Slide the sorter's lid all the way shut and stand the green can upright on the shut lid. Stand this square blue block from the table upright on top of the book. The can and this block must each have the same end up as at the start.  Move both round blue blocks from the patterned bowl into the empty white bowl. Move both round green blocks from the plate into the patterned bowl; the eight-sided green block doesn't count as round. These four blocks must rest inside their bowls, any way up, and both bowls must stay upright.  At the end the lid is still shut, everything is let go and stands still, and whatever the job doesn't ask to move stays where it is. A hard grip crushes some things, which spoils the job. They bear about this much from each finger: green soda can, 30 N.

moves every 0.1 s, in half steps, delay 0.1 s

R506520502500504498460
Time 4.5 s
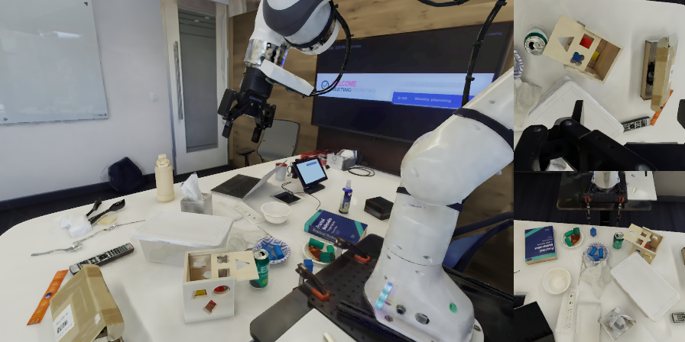C520 R489536399474596491428475436088e609455344

R510538504500508496460
R518562507502512494460
R521578511502516492460
R523588513504518492460
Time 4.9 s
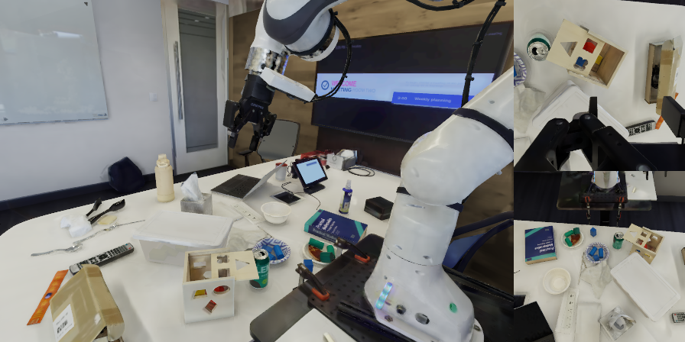C520 R491541398476597491426476438058e609455344

R523592515504520490460
R523592515506520490460
R523590517506522490468
R525590517506520492478
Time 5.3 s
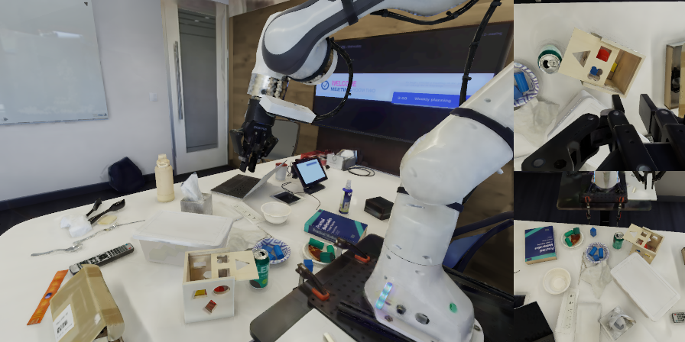C520 R495555399480598493420480444017e606454344

R525590517506520492488
R525590517504520490500
R525590517504520490500
R523590517504520490500
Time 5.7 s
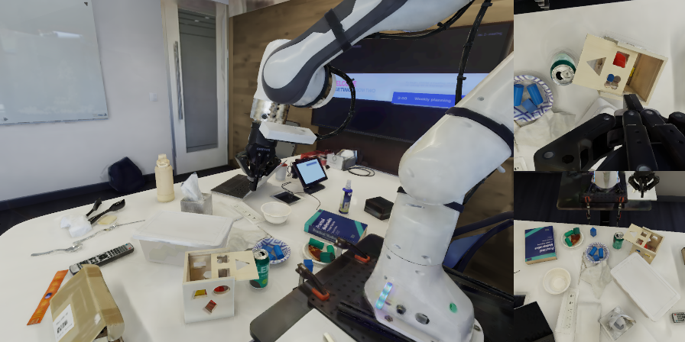C520 R499568401484599495414484451000e601453346

R523592517504520490500
R523592517506520490500
R523592517506520490500
R523594517506520490500
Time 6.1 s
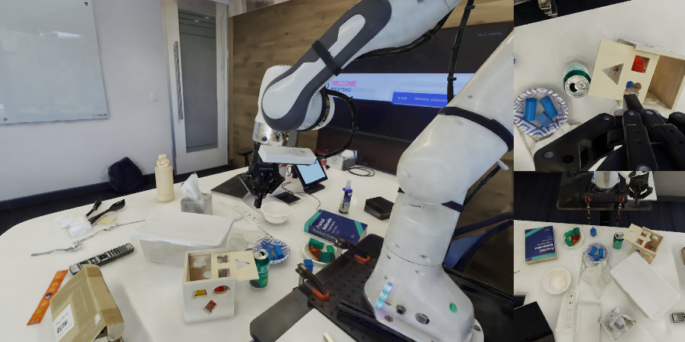C520 R503581402488599497409488459000e593451351

R523594515503520488500
R523594515503518488500
R521590513502518490500
R513568511502514494500
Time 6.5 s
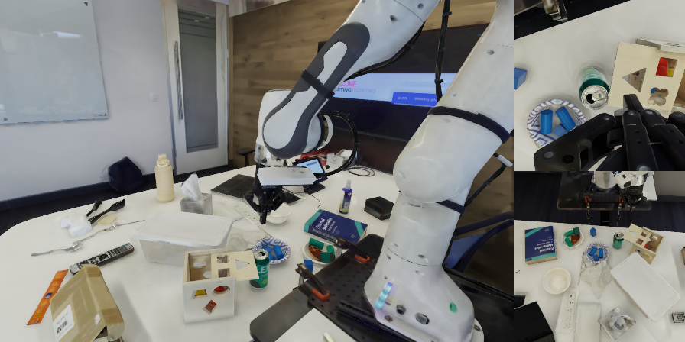C520 R507594404494600499406494467000e584450357

R510560510502512494500
R506552510502510496500
R506546508502510496500
R504542508502510496500
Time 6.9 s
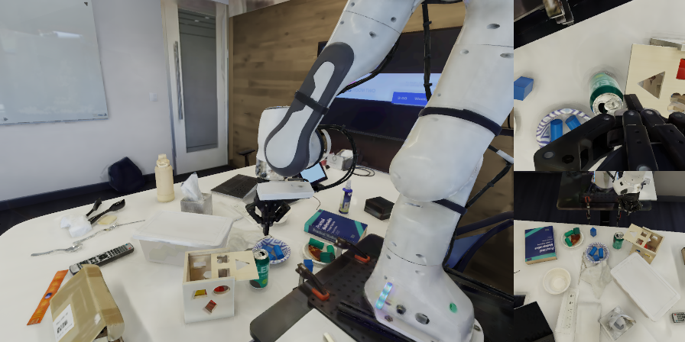C520 R510603405497600500404497473000e576450365

R502532506502508498500
R500526506502506498500
R498522504
R498520506502506500500
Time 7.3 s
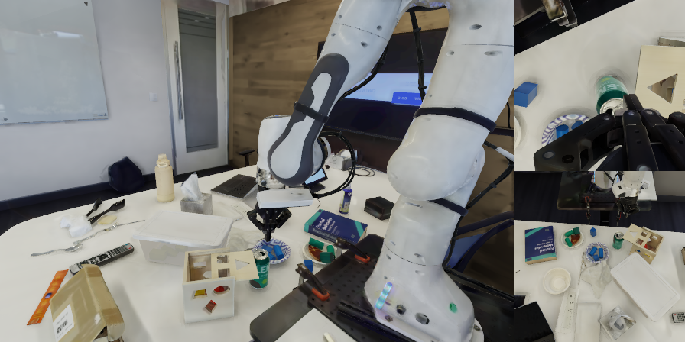C520 R511608405499600500403499475000e572451370

R496520506502506500500
R496520506500506500500
R496518504
R494512506
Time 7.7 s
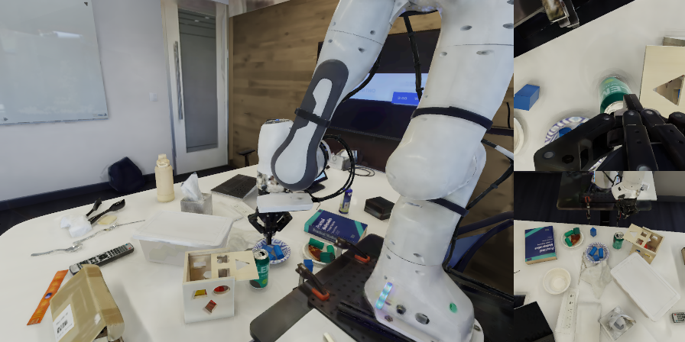C520 R512611405500600500403500477000e570452373

R492506506
R490502506
R490500508
R490500508
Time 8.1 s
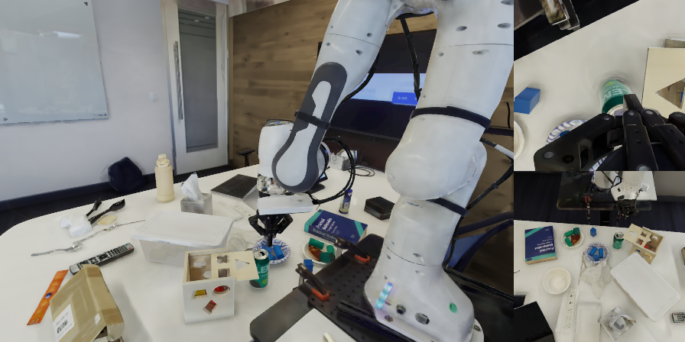C520 R512612405500600500403500478000e569452375

R492500506
R494502504
R496502500
hold
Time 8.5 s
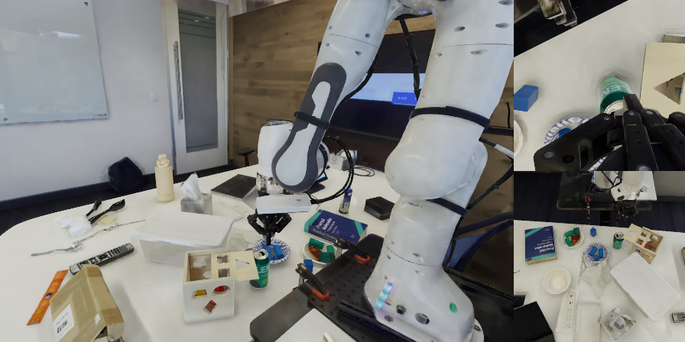C520 R512612406499600500402499479000e568453375

hold
hold
hold
hold
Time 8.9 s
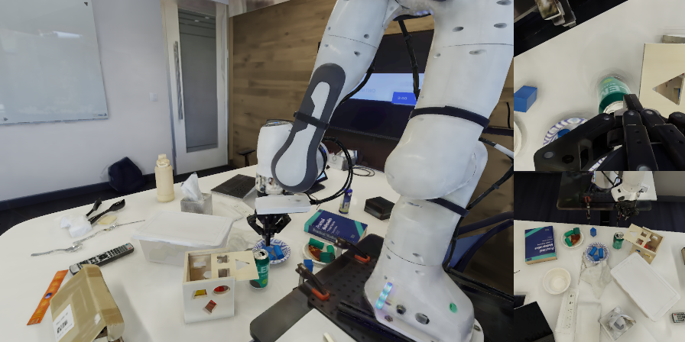C520 R511612406499600500402499479000e568453376

hold
R502518500
R500538500502502498500
R502566498
R502588498
R496602494
